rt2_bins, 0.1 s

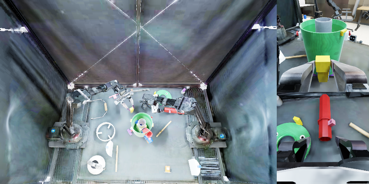R 210 -201 55, -5 -67 -74, -99 10 -2, 59. L 149 48 184, -80 -55 -24, -57 82 -1, 25. Camera -248 10 1228, 45 -1 -89, 0 -100 1

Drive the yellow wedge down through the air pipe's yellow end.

0 128 128 128 128 128 128 10 128 128 128 128 128 128 253
